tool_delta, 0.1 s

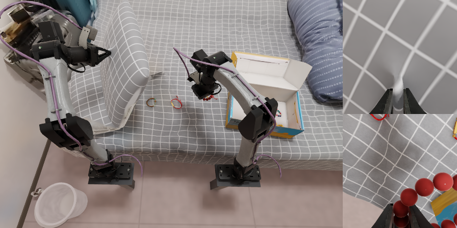R 152 712 462, -3 100 6, 84 -1 54, 13. L -248 524 544, 69 45 57, 71 -27 -65, 9. Camera 924, 1 89 46, 100 -2 0

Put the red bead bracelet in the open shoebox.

R499502503500499501497 L500500500500500500491
